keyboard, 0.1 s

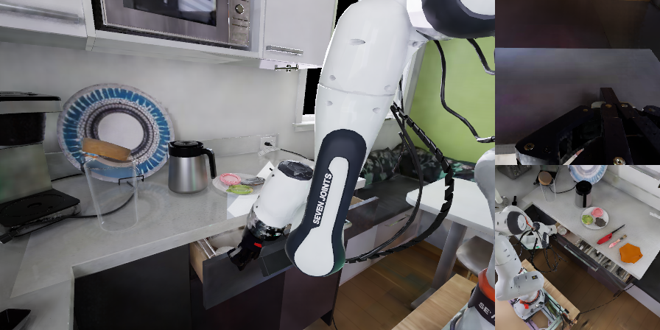R 1 456 538, -29 91 29, -81 -7 -59, 0. Camera 378, 1 30 95, 100 -4 0

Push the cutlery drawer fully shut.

> a7 w11 i2 j1
